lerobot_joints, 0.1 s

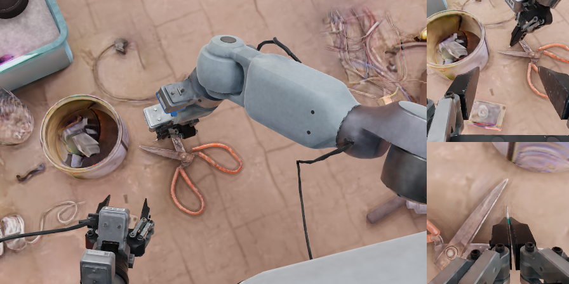R joints -29 85 -33 46 -15 -9 -53, 402 100 14, -9 47 -88, 98 20 0, 4. L joints 114 -61 -21 -125 -14 22 -7, 262 172 202, 69 -22 -69, -32 -95 -2, 60. Camera 116 57 1209, 21 -5 -98, -23 -97 0
{"right_j1.pos": -29.0, "right_j2.pos": 84.8, "right_j3.pos": -33.3, "right_j4.pos": 46.1, "right_j5.pos": -14.9, "right_j6.pos": -8.8, "right_j7.pos": -52.5, "right_grip.pos": 4, "left_j1.pos": 114.0, "left_j2.pos": -60.6, "left_j3.pos": -21.0, "left_j4.pos": -124.9, "left_j5.pos": -14.2, "left_j6.pos": 22.2, "left_j7.pos": -6.7, "left_grip.pos": 60}

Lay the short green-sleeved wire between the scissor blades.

{"right_j1.pos": -28.3, "right_j2.pos": 84.8, "right_j3.pos": -34.8, "right_j4.pos": 45.5, "right_j5.pos": -14.0, "right_j6.pos": -8.5, "right_j7.pos": -52.2, "right_grip.pos": 16, "left_j1.pos": 114.0, "left_j2.pos": -60.6, "left_j3.pos": -21.0, "left_j4.pos": -124.9, "left_j5.pos": -14.2, "left_j6.pos": 22.2, "left_j7.pos": -6.7, "left_grip.pos": 60}
